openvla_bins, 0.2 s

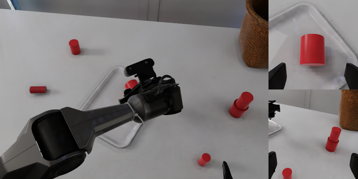R 254 168 549, -6 -67 74, 99 -13 -3, 100. L 19 1 769, -26 -8 96, 91 -35 21, 76. Camera 730, 0 -53 -85

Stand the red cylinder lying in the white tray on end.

128 128 128 128 128 128 255 127 128 130 128 128 128 191
